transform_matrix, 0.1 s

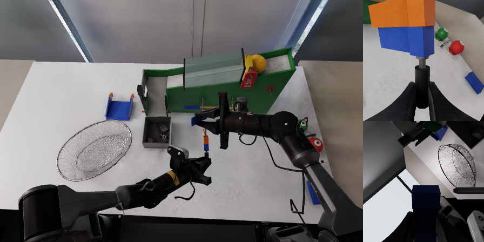R 301 -24 316, 26 88 -39, -67 -12 -73, 23. L 215 -50 176, 57 -72 -39, -49 -68 54, 14. Camera 3 0 875, 46 5 -89, 6 -100 -2
right matrix: 0.692 -0.672 0.264 0.301 -0.452 -0.119 0.884 -0.024 -0.563 -0.731 -0.386 0.316; gripper: 0.023
left matrix: 0.658 -0.489 0.573 0.215 0.120 -0.682 -0.721 -0.050 0.744 0.543 -0.390 0.176; gripper: 0.014

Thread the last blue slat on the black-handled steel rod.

right matrix: 0.694 -0.671 0.261 0.301 -0.450 -0.120 0.885 -0.025 -0.563 -0.731 -0.385 0.314; gripper: 0.012
left matrix: 0.657 -0.490 0.573 0.215 0.120 -0.682 -0.721 -0.050 0.744 0.543 -0.390 0.176; gripper: 0.000
